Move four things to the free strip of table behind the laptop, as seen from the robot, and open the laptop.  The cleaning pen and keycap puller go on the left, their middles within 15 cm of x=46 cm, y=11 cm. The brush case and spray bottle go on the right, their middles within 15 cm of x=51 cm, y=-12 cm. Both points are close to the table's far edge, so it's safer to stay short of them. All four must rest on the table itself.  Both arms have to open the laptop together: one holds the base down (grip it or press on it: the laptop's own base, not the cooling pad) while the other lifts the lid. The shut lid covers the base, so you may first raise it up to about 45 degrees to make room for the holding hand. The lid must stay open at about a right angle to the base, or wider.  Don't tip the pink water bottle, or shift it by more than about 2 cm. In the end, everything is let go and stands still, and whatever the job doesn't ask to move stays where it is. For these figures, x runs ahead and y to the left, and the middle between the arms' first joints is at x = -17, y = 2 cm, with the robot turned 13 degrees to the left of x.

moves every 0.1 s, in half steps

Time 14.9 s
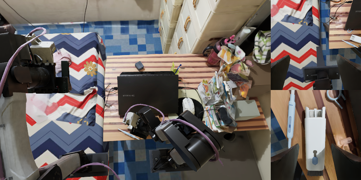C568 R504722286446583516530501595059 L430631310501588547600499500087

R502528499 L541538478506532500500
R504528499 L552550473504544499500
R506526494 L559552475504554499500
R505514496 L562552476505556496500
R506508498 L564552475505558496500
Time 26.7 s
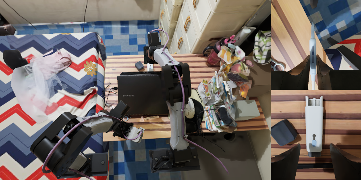C568 R525711388498586550600500504054 L491715276551582474461495408011

R520358510514466491500 L507422594509460495490
R527364493511458490500 L504422612509452495490
R529360493518456490500 L509428619511454494490
R530370490518462492500 L503444602508458498490
R541400464512462492495 L500448597506460498490
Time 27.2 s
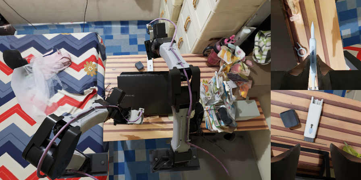C568 R527692385489584552596496527054 L492704292558581489485497401011

R547432443508460491495 L496450600506458498490
R548452440505462490500 L495454596504460499490
R548458440510462491495 L493458597503458501490
R548460439514458491495 L491458597503458501490
R546464441514460491500 L490460593503458501490
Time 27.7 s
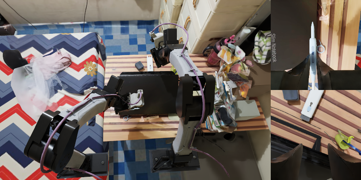C568 R535688370480585548588493548045 L492698308560580503508498400011

R546466441514460491500 L489456596502458499490
R543470438514458491500 L490456600502456499490
R537474440515460493500 L489456596504458501490
R530476438517460493492 L487456597504456501490
R522482432517458493492 L486454601504454501490
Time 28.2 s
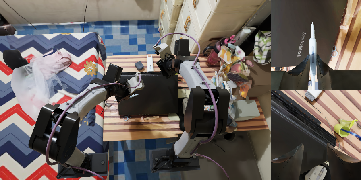C568 R541687357473584546576489564042 L492693322558580515528498404011

R517484436515460493495 L485456597504456501490
R507490437515458495500 L484454600504456501490
R498496435517458495500 L482456602504454501490
R492498437515460495500 L481458598504456501490
R485500440517460495492 L479462599504454501490
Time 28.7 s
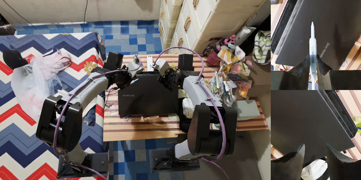C568 R540690339463583541556485581036 L493687339553579530551498414011

R479504442518460496492 L479464603504452501490
R478506444516462497495 L477468600504454501490
R472508444516462497500 L475470600504454501490
R468510441516460497500 L474472603504452501490
R465508444516460497500 L474474601504454501490
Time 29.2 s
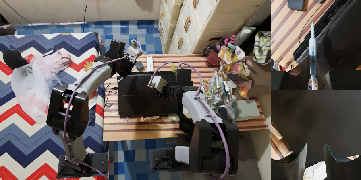C568 R536694326456582537539480590030 L493685354546579541568498427011

R463510443516458497500 L472480602505454503490
R460512441516458499500 L470482604505452503490
R463512443515460500500 L471484600507454502490
R464516446515462500500 L469490600507462502490
R463520449517462501500 L468492603505468503490
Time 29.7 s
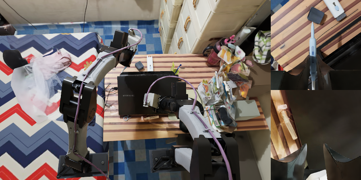C568 R529699311448580530515474596030 L493686372536579550583497445011

R464524446515462500500 L467494607507474502490
R465536450511466501500 L469496598507480502490
R471540461511474501500 L468494584507486502490
R474542464507480502500 L473492572507490502490
R481540466503486501500 L473488561509490503490
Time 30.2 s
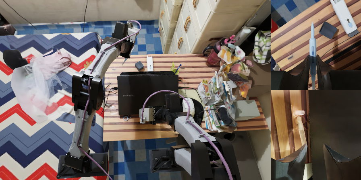C568 R523707303443578526498467594030 L492690387532579552587497450011

R486538475498490501500 L475484546509492503490
R490532482498494501500 L474480531508492504490
R492528488 L474478523508492504490
R494524489 L473478521507492502490
R496522489 L473480521508492504490
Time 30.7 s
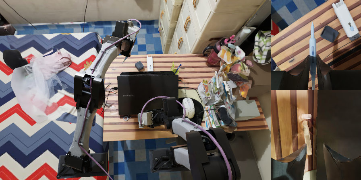C568 R521712301442578525495466594030 L492691389532579552587497450011

R496522489 L473480521508492504490
R497522490 L473480521508492504490
R499520490 L471480522506492504490
R499514492 L473480521505492503490
R500508494 L476482518505494503490
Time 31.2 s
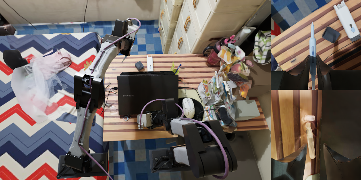C568 R520716300442578524495467594030 L491689390532578553587498451011

R501506496 L479490513505496503490
R501504496 L481492512503496503490
R501504496 L482492510503496503490
R503504495 L482492510503496503490
R503504497 L482492510503496503490
R503504497 L482492510503496503490
R501504497 L482492510503496503490
R501504497 L482492510503496503490
R501504497 L484492509
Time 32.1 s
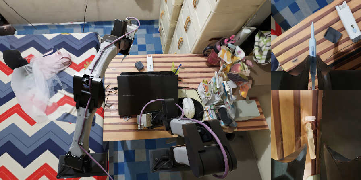C568 R520716300442578524495467594030 L490689390531578554588498452011

R501504497 L488492508
R501504497 L494492506
R503502497 L499494504
R501502497
hold
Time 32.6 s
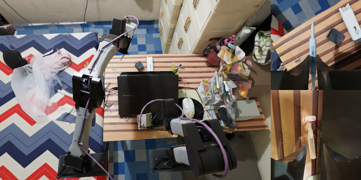C568 R520716300442578524495467594030 L489687392530577556589500454011

R501502497 L501504497
R501502497 L501506497
R501502497 L501506497
R501502497 L501506497
L501506497
L501506497
L501506497
R503516501494502500500 L501506497
R505530503487504500500 L501506497
R504534505489504499500 L501506497
R500526519 L501506497
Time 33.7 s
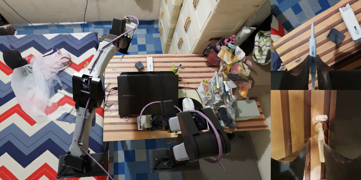C568 R521722296443580518495475597030 L488687392530577556588500453011

R497518528505502503500 L503534501496500501490
R497518522 L505564503492500502490
R498514520 L506588506490500503490
R497510518 L507592508491500505490
R498508513 L508564512
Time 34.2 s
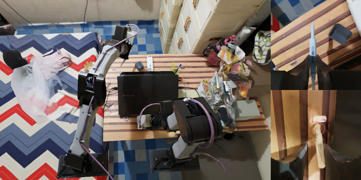C568 R520726298443580520496473596030 L488704391527583549588499453011

R498508513 L512550517501500502490
R497512511 L512548519503500501490
R501512508 L509538516
R500500500500500500500 L500500500500500500490
R500500500 L500500500
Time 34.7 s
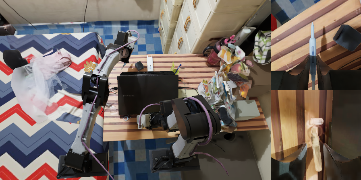C568 R519726299441578521496471596030 L488715392526584548589499454011

R504490499 L505490503
R503490501 L506490500
R502490508 L505490496
R500490515506500500500 L505490496
R498490513506500500500 L505490496
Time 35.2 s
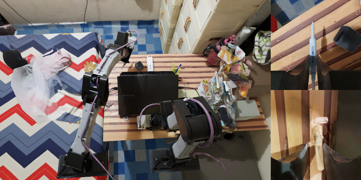C568 R520726297442579518496475597030 L488715393526583549589499454011

R498490513506500500500 L505490496
R500490513506500500500 L506486498
R500490513507500502500 L506482500
R498490513507500502500 L504482501
R498492513507500502500 L512504505
R499496515507500502500 L520524508
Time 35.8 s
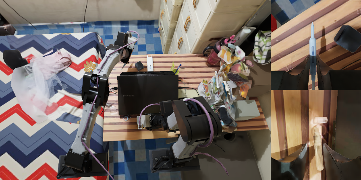C568 R520726298442579519496474596030 L488716393526584548589499454012

R498498513 L517540507
R501502508 L510556505
R502504506500500500471 L511548501
R500502506500500500471 L508536499
R501500508503500501487 L510520499500502500516
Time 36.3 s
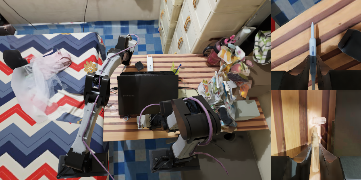C568 R520726298442579520496473596012 L488724394526583549589499454012

R501498510503500501489 L510512497500502500516
R501498508503500501489 L507512496498500501513
R501498508503500501489 L507510496
R501498508 L507512496
R501498508 L509510495
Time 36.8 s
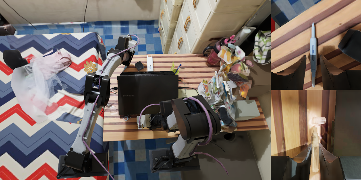C568 R520726298442579520496473596012 L488725394526583549589499454026

R501498508 L508506498
R501498508 L508504498
R501470508 L506468494
R502444508 L505430490
R507410527505510503490 L503384491
R507390554512522505490 L506334498510500497500
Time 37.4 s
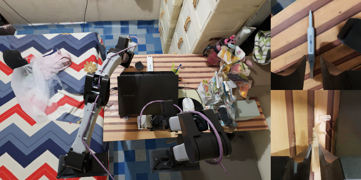C568 R521721294443581515496480598012 L487725389524587543589498454026

R504418558514520504490 L509342516517500495500
R508426565508532504490 L508330512517498495500
R518430562497544503490 L503340495510494497500
R520426575499548503490 L503356478510494497500
R519430586503548503490 L508350479517492495500
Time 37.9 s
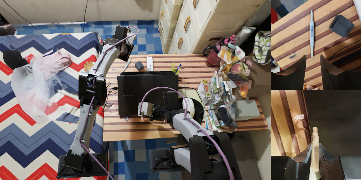C568 R522706306446579528517478596012 L486701387524586545589499455026

R521442577499546503490 L509350463515492495500
R518460551499534503490 L512388473513494496500
R517464553499534503490 L517424455509494495500
R518464557497534503490 L517454429503494497500
R520458569497540503490 L514458407501492497500
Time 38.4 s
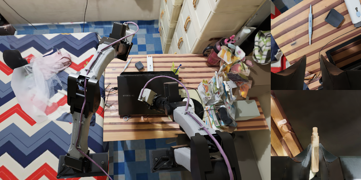C568 R524700315450579536534480592012 L486689380523584549590500457026

R518464555499530503490 L518448438505494496500
R518466551497532503490 L516444440509494495506
R520466555497534503490 L514452432509492495506
R522458569497540505490 L511466408505492496500
R520464555499532503490 L515464434505494496500
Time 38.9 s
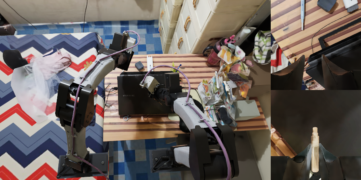C568 R526695325456579542551483584012 L486686365522584550591500459031

R519464553499532503490 L513468437507494496500
R520464557499534504490 L510474432507492496500
R522456569499540504490 L507482410505490496500
R522464554499532504490 L511476436505492496500
R522464554499532504490 L511480438505492496505
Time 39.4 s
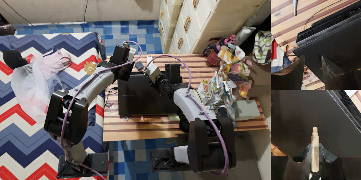C568 R528690335463579548567487573012 L487686350521583552592501461032

R523464558499536504490 L508488432507492496505
R525458570499540504490 L505498412505492496500
R522464554501532504490 L507490437504492494500
R524468555501534504490 L506494441504492494500
R527470558501536504490 L503500436507490496500
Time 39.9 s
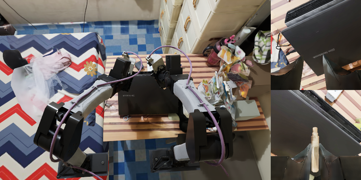C568 R530686344469579553579490561012 L487689337520582553593501463036

R529466571501540504490 L502512415505490496500
R528468554501532504490 L506502439505492496500
R528470554503532503490 L503502442505490496500
R530472560501536504490 L501506439507490496500
R531472572501540504490 L501514418505490496500
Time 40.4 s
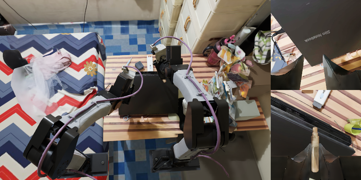C568 R532684354476579556589494546012 L487694322519582554594501465036

R530476555503532503490 L502506441503492497500
R532478555503534503490 L501510445505490496500
R534480560503536503490 L501518443506488494500
R536478573504540505490 L498530423505488496500
R532480553503532503490 L497518446503490497500
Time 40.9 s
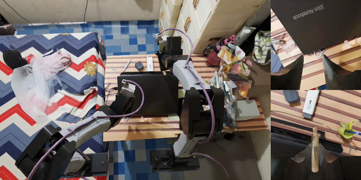C568 R536683365485579559596496529012 L487700309518581555594501467036

R530482555503534503490 L497526459503490497500
R531484564504538505490 L502538466506490494500
R532486574506542504490 L499556452503492497500
R534494579503538503490 L493566458498492501500
R532496580505534503490 L491564471497492503500
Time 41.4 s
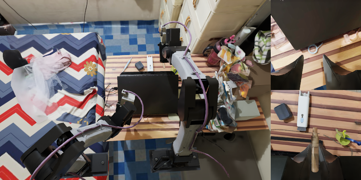C568 R538684377493579561599500511012 L488709303519579558595500469036

R529494577506528500490 L491552484499492503500
R527492557504522501490 L493538485
R525490551504516499490 L494522487
R521488546504512499490 L494510489
R520490542506510498490 L497504490
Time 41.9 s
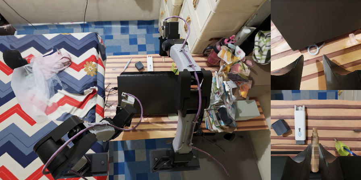C568 R539686387497579562600501503012 L487715302517580558596501471036

R520492536506508498490 L497502490
R519492532503508497490 L497502490
R518490530503508497490 L498502492
R520490529503508497490 L497502490
R519490527505508496490 L497502490
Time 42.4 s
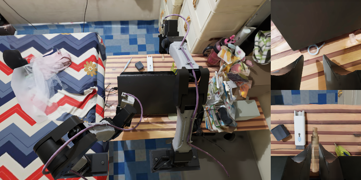C568 R539687391498579562600501503012 L487715302517580558596501471036

R519490526505508496490 L497502490
R519488519503506497490 L498502492
R518486517504506499490 L498502492
R517484513504506499490 L498502494
R519484513504506499490 L498502494
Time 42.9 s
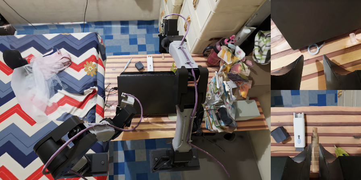C568 R540688392498579562600501502012 L487715302517580558596501471036

R517486513504506499490 L498502494
R516486512504506499490 L500502494
R516488512504506499490 L500500494
R516488512504506499490 L499500496
R516488512504506499490 L499500496
R516488512504506499490 L499500496
R516488512504506499490 L499500496
R514488510503506497490 L499500496
R510492505 L499500496
R505496503 L499500496
hold
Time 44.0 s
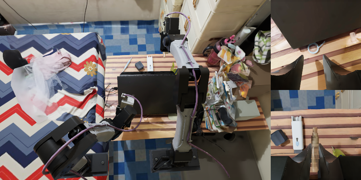C568 R542686394500577563600500500012 L487716301516580558596501472036

hold
hold
hold
hold
hold
